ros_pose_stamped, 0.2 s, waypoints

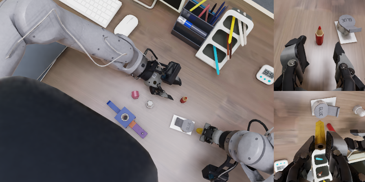R 319 -226 157, 2 31 -95, -21 93 30, 19. L 396 -70 89, 5 -90 -43, -100 -7 2, 45. Camera 194 -44 967, 15 9 -98, 54 -84 0
right_pose: {position: {x: 0.3185, y: -0.2264, z: 0.1566}, orientation: {x: -0.105, y: 0.982, z: 0.155, w: 0.025}}
right_gripper: {position: 0.0186}
left_pose: {position: {x: 0.3961, y: -0.0702, z: 0.0886}, orientation: {x: 0.622, y: -0.574, z: 0.384, w: 0.368}}
left_gripper: {position: 0.0455}

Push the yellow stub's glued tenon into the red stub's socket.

right_pose: {position: {x: 0.3183, y: -0.2267, z: 0.1566}, orientation: {x: -0.105, y: 0.982, z: 0.154, w: 0.025}}
right_gripper: {position: 0.0000}
left_pose: {position: {x: 0.3985, y: -0.0742, z: 0.0856}, orientation: {x: 0.617, y: -0.576, z: 0.387, w: 0.371}}
left_gripper: {position: 0.0459}
